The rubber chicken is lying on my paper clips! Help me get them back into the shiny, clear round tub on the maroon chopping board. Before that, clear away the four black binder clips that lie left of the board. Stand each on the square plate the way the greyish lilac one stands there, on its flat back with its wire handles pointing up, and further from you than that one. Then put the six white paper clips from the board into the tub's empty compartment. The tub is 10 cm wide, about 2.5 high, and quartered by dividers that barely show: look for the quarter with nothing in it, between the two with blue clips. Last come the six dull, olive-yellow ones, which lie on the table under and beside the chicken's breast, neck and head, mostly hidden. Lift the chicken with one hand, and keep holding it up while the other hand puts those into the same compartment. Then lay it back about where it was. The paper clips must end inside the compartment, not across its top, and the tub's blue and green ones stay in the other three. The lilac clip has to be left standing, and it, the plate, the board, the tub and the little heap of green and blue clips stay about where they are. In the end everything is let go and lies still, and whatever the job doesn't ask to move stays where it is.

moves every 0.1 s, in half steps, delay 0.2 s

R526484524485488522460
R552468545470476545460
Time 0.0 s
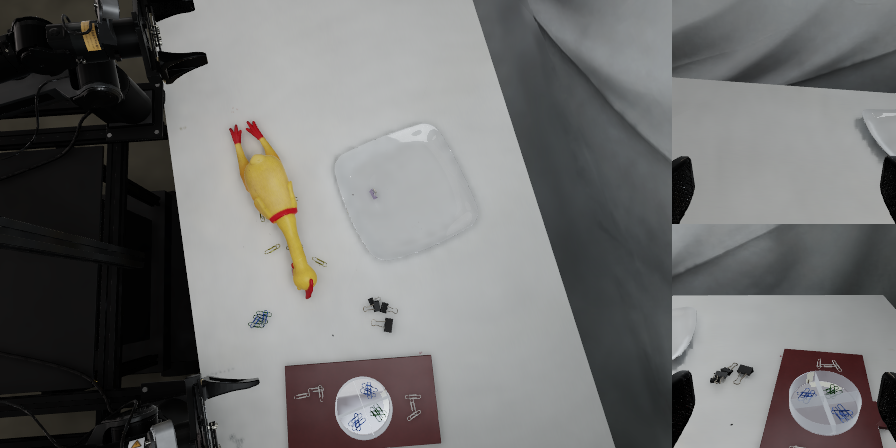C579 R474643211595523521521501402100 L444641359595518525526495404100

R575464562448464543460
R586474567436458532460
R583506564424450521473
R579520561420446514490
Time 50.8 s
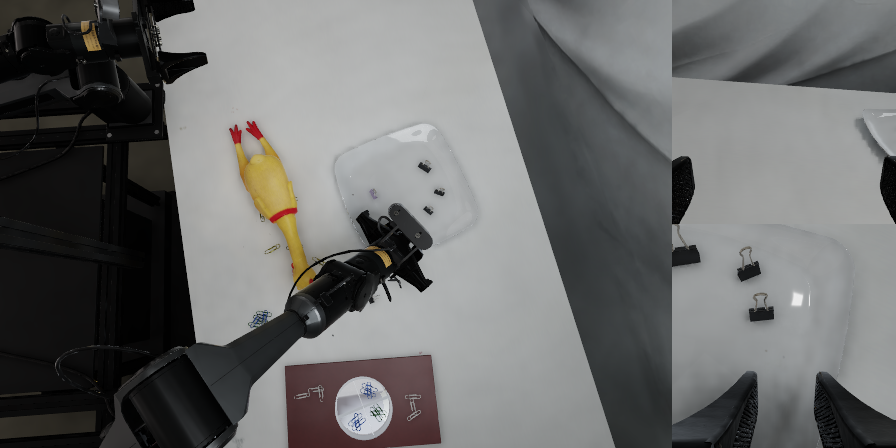C579 R531677276554578531559492419030 L444641359595518525526495404100

R410514382465542583500
R432528411477534583500
R446544434483528582500
R465538462491516555500
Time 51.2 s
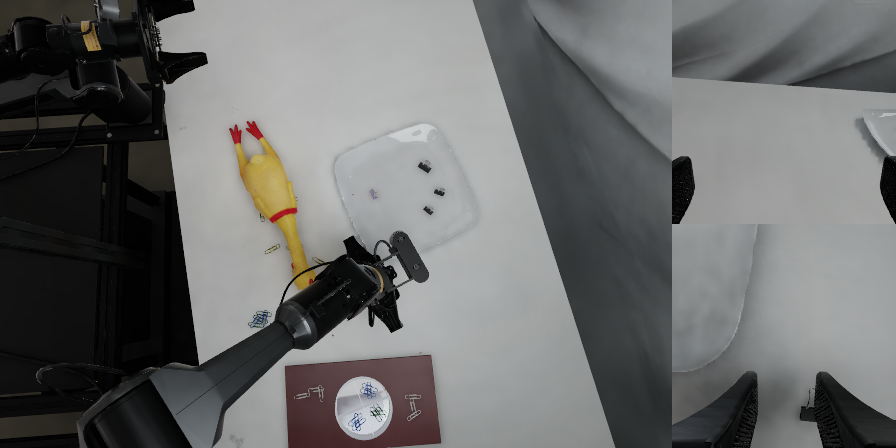C579 R517679256520598503540495408031 L444641359595518525526495404100

R475522481496506532500
R489504494500502512500
R496498499
R496498499
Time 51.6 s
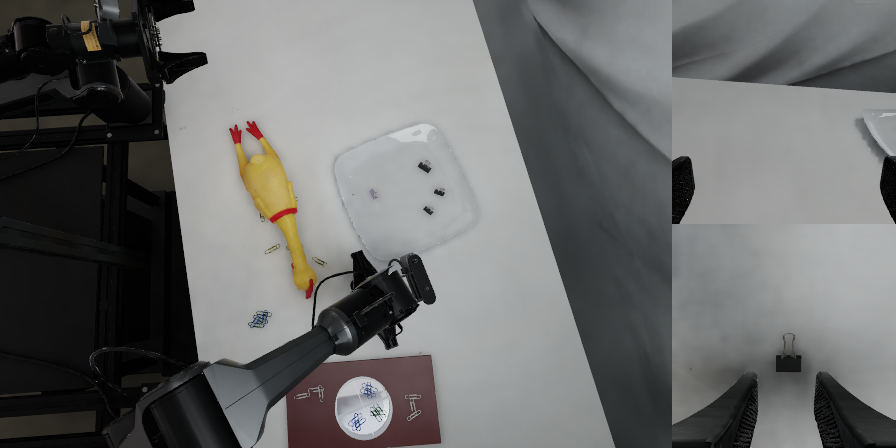C579 R513684252498600499533500406031 L444641359595518525526495404100

R496498497
R496500497
hold
hold
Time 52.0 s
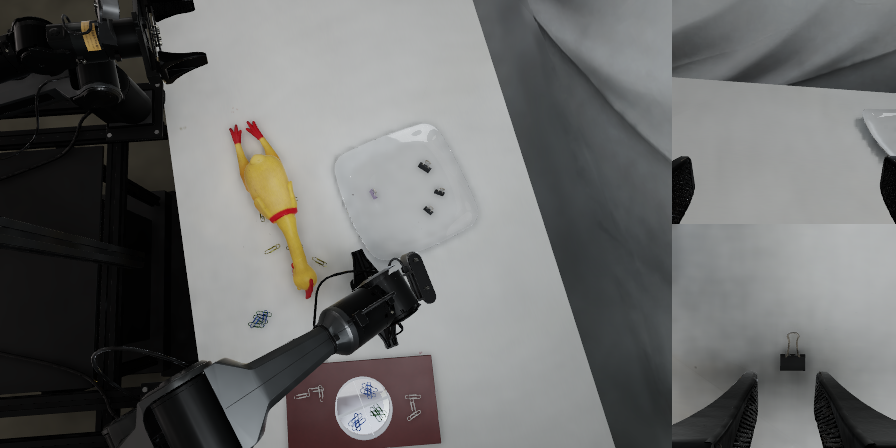C579 R513684252496600499533500406031 L444641359595518525526495404100

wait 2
R502512498
R505526497498498500500
R507532497
R505532497
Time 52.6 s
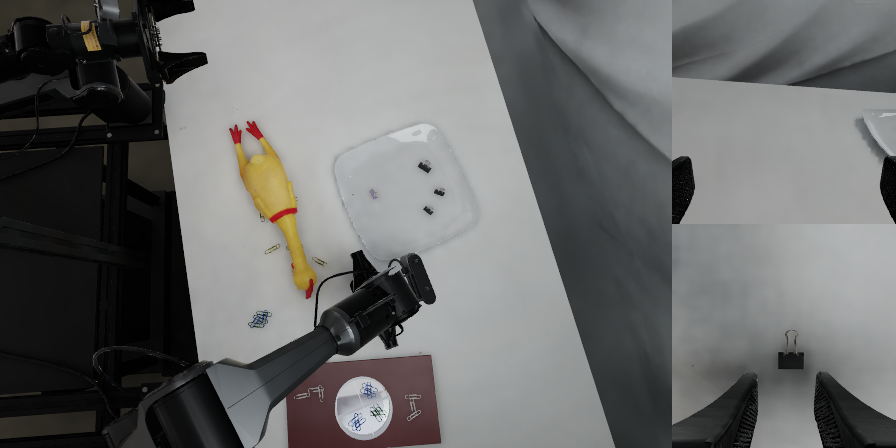C579 R512685252495600498533500406031 L444641359595518525526495404100

R506520499
R504512499
R500506498
R500506498
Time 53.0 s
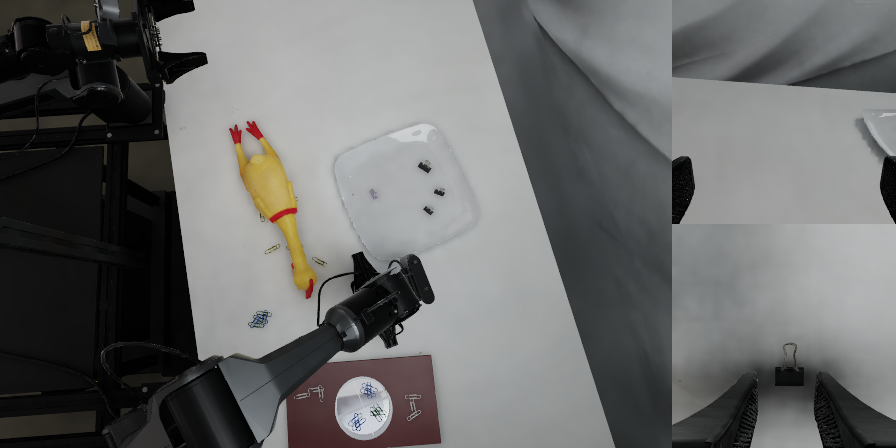C579 R513689252494600498534500406031 L444641359595518525526495404100

R500506498
R500504498
R500502498500500498470
R500500498500500498470
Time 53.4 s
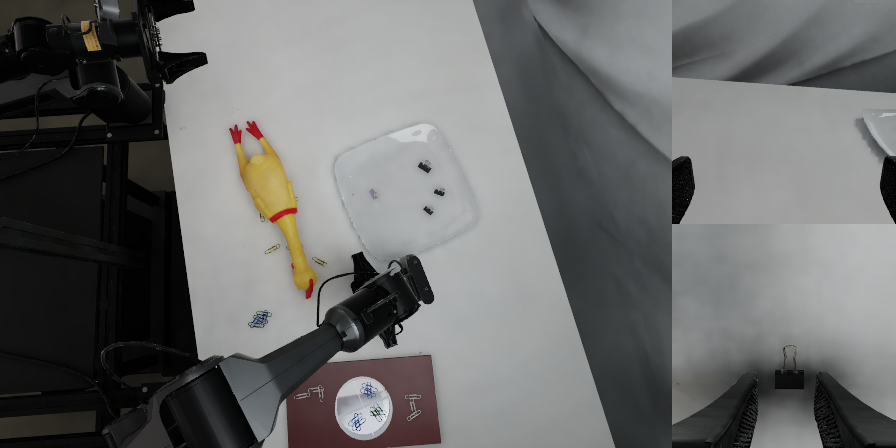C579 R513689252495600498534500406031 L444641359595518525526495404100

R500500498500500500484
R500500498500500500488
R500500498500500500488
R500500498500500500488
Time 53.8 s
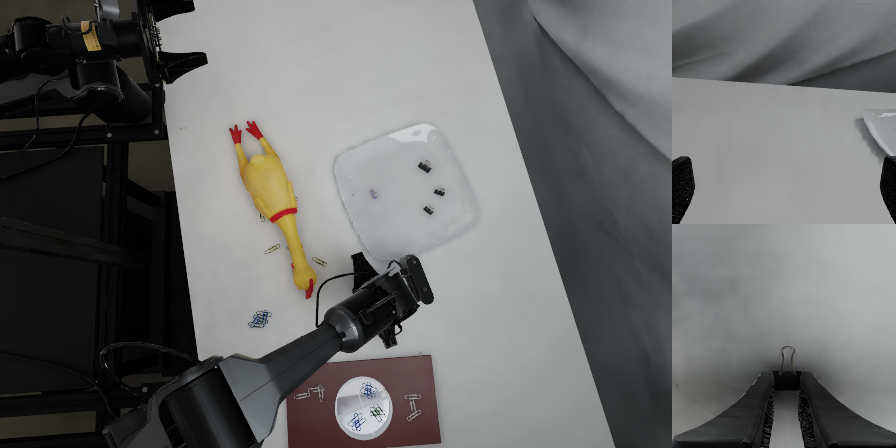C579 R513689251495600499534500406014 L444641359595518525526495404100

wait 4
R492488509500532500490
R484476517498564498490
R476478530500602498490
R471482541501624496490
R468490547503634496490
R466494548505638497490
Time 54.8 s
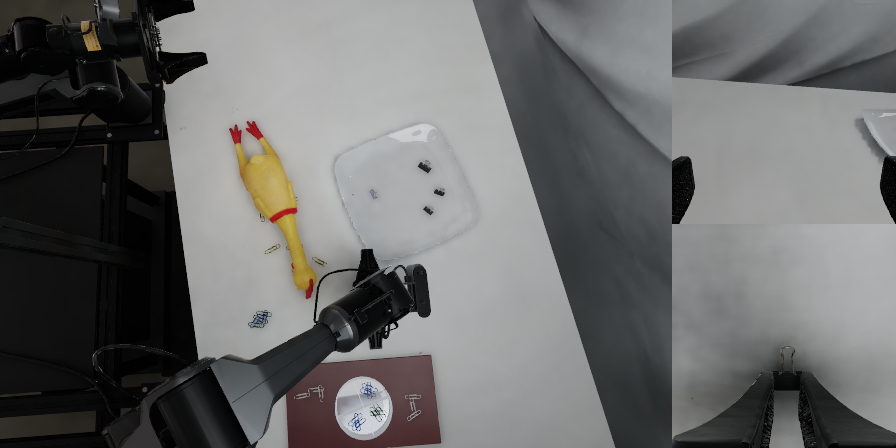C579 R511687253496600499489498401014 L444641359595518525526495404100

R468494549505638497490
R467494550507640497490
R475504542506606499490
R483512531506570499490
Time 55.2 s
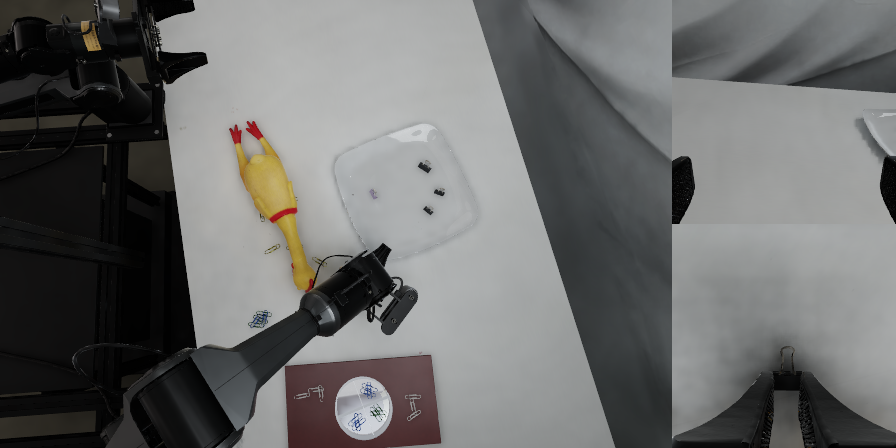C579 R506688259499600500423499436014 L444641359595518525526495404100

R490510520504534501490
R493506515504516501490
R492502511502506502490
R492502511
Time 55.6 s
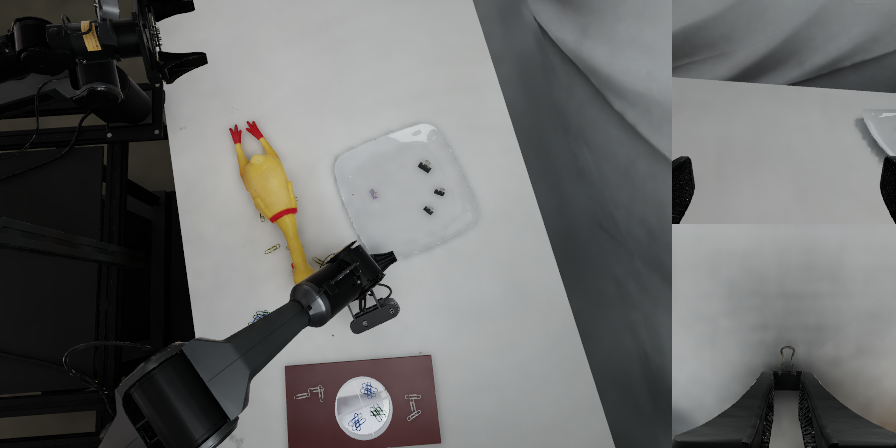C579 R505689262501600502408501461014 L444641359595518525526495404100

R492502511
R492502511
R494500509
R497500505
R501498504
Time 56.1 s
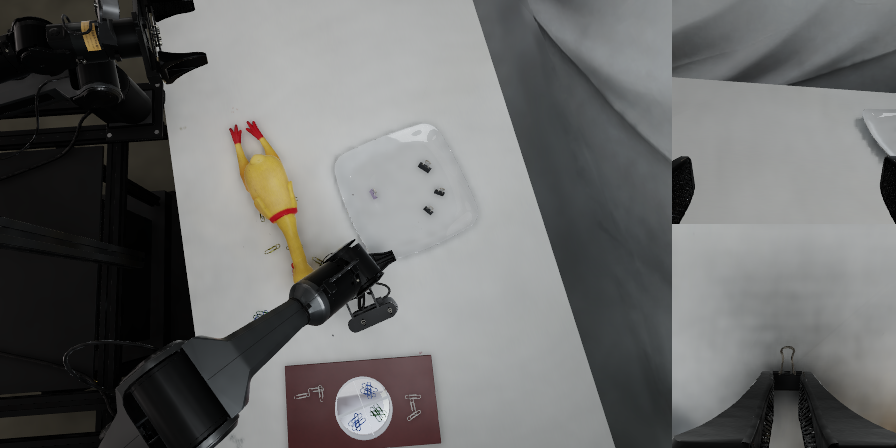C579 R504689263500600502408501461014 L444641359595518525526495404100

R501498504
hold
hold
hold
hold
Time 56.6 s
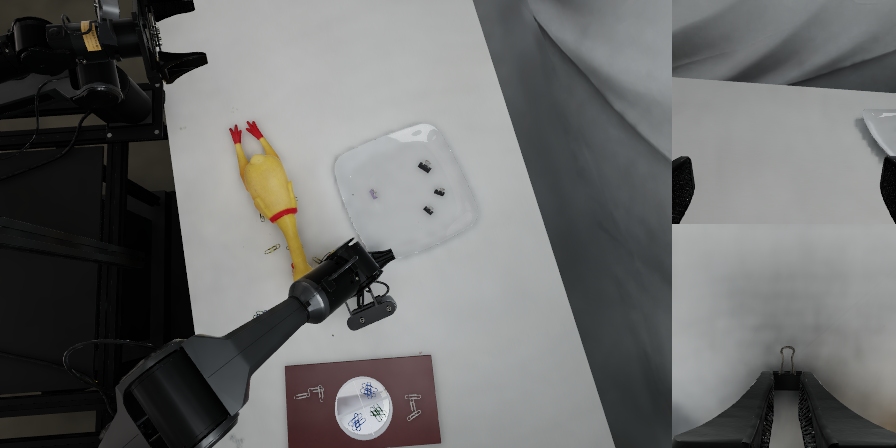C579 R504689263500600503408501462014 L444641359595518525526495404100

hold
hold
R500500498500500500514
R500500498500500500512
R500500498500500500509
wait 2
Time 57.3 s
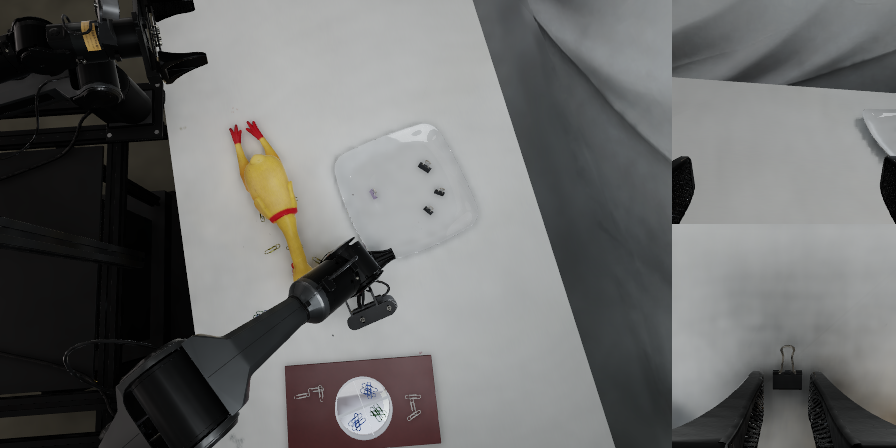C579 R504689264500600503408501462024 L444641359595518525526495404100

hold
R498482500513498509500
R498464502527496520500
R498456500551494529500
R500454498571492533500
R504470493582498529500
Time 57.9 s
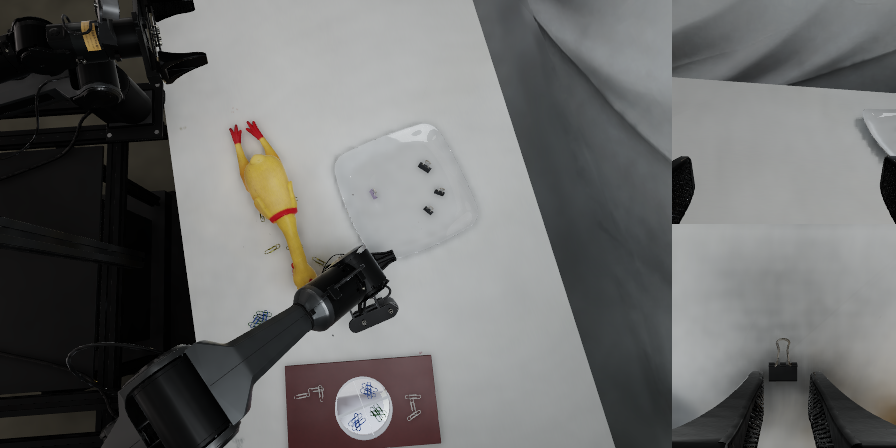C579 R503686264491599515408497462024 L444641359595518525526495404100

R501486486585502525500
R498496489558504516500
R495500497531500508500
R491500502509498504500
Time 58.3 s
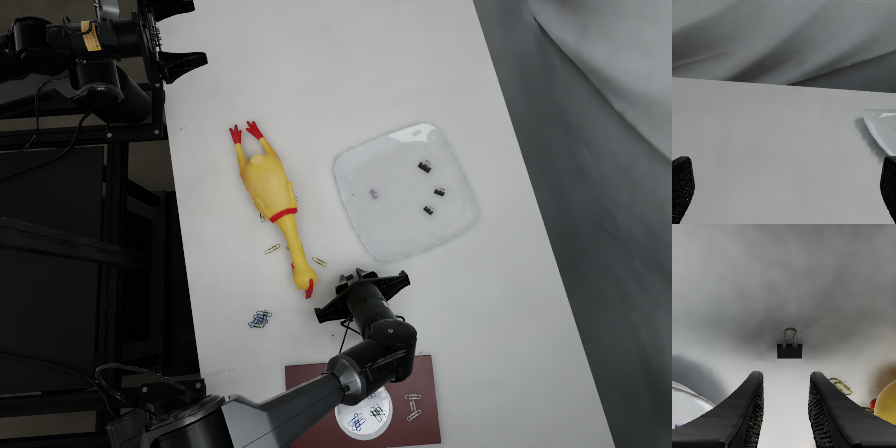C579 R505683261479581555407501463024 L444641359595518525526495404100

R489500502
R490502500
R490502500
R492502500
